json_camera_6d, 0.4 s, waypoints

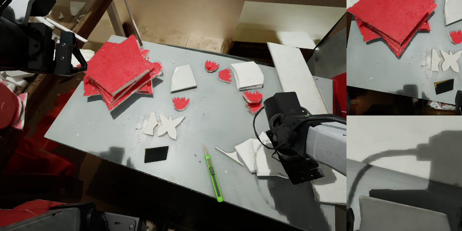R 328 108 518, 54 31 78, 22 84 -49, 97. L -219 -98 357, 13 3 99, 99 9 -13, 98. Camera 566, -7 -48 -87
{"right": {"position": [0.328, 0.108, 0.518], "rotation": [0.810, -0.440, -0.388, 0.224, 0.843, -0.488], "gripper": 0.097}, "left": {"position": [-0.219, -0.098, 0.357], "rotation": [0.090, -0.996, 0.017, 0.988, 0.087, -0.130], "gripper": 0.098}}

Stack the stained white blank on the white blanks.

{"right": {"position": [0.328, 0.111, 0.529], "rotation": [0.810, -0.441, -0.386, 0.225, 0.842, -0.491], "gripper": 0.098}, "left": {"position": [-0.219, -0.098, 0.357], "rotation": [0.090, -0.996, 0.017, 0.988, 0.087, -0.130], "gripper": 0.098}}
